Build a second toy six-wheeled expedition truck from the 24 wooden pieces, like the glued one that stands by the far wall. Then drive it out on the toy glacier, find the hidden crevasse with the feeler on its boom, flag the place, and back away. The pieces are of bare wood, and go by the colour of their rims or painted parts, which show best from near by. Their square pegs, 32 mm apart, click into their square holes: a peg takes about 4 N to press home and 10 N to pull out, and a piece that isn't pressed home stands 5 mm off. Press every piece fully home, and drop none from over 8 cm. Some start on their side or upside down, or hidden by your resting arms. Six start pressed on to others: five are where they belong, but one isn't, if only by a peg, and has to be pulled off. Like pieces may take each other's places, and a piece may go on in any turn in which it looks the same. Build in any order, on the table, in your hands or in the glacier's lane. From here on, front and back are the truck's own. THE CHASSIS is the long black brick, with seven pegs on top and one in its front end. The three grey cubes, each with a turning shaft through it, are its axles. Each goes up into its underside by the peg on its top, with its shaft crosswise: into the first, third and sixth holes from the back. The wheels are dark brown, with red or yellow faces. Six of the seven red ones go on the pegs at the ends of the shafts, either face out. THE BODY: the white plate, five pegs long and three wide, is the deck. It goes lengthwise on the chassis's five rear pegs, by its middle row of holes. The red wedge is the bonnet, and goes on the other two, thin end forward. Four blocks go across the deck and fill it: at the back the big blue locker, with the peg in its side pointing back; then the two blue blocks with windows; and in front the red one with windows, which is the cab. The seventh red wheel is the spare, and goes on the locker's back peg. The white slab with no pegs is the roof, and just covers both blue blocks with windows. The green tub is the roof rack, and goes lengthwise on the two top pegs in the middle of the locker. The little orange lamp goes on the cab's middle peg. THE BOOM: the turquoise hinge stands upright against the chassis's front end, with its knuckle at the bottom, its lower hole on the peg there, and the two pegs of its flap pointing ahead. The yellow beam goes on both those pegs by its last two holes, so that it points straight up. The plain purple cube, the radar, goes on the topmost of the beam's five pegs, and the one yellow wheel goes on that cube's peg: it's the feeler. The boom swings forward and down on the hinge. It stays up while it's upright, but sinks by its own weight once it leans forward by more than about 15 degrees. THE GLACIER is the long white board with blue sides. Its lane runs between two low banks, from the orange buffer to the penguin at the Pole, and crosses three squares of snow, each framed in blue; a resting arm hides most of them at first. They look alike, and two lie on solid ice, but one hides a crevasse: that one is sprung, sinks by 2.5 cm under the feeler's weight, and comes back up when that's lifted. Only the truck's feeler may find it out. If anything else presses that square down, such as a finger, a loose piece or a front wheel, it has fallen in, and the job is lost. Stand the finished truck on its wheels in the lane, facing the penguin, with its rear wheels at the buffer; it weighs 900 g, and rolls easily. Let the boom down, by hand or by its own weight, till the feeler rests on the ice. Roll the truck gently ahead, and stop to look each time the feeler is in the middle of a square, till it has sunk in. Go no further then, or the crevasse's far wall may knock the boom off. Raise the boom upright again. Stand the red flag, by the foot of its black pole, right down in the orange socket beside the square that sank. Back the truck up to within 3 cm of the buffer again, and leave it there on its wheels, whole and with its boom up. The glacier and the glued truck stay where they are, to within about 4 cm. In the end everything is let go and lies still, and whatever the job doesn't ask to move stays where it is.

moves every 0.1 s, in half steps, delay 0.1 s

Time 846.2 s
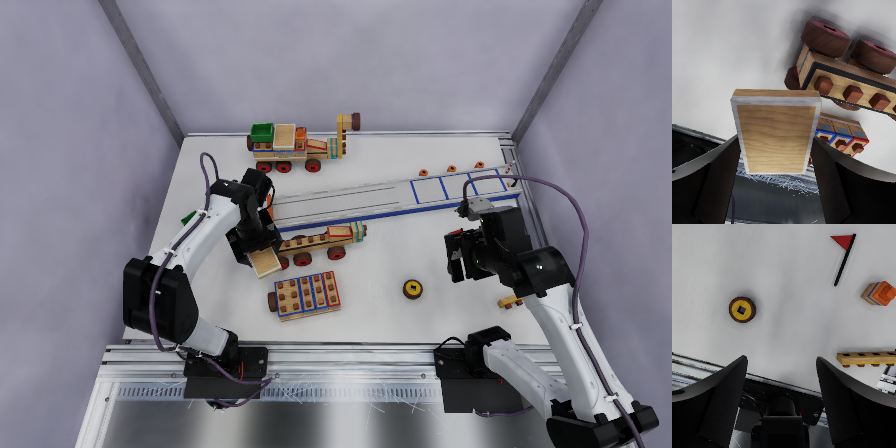C559 R564697335486581557596499526066 L450716348494599511589500545063

L647494446513524498490
L641520445512524499490
L603544458510516497490
L572562476510508497490
L524564489508498501490
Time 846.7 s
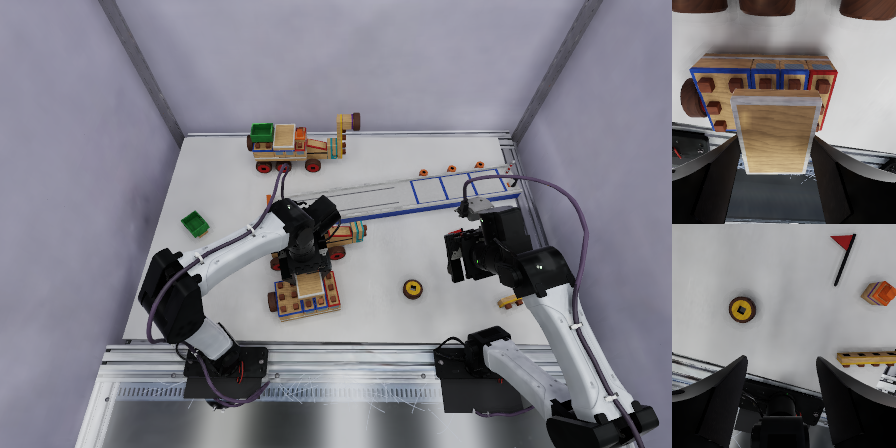C559 R564697335486581557596499526066 L477719334498599513598499521063

L498558497504494505490
L494532505505494504490
L497512510508494501490
L500500510508494501490
L499498508508494501490
